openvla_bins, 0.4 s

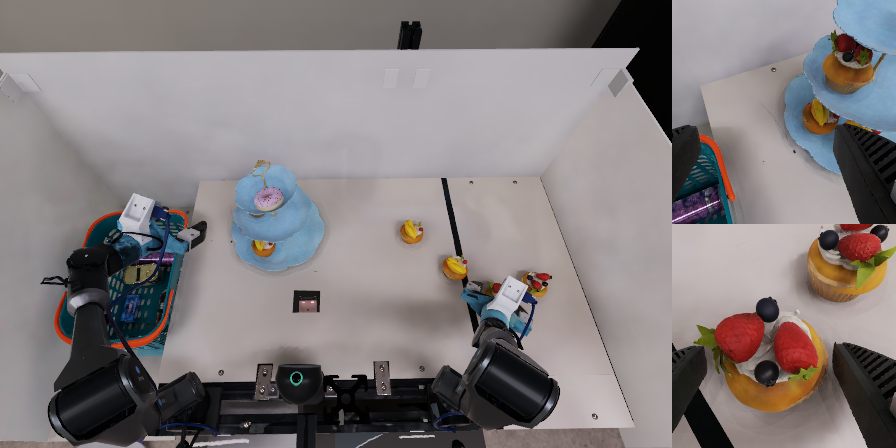R 412 189 945, 43 -19 89, 82 49 -29, 87. L -356 -10 855, 32 -38 87, 92 33 -19, 92. Camera 935, 1 -52 -85

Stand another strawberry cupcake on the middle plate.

128 129 129 128 128 128 234 128 128 128 128 128 128 250
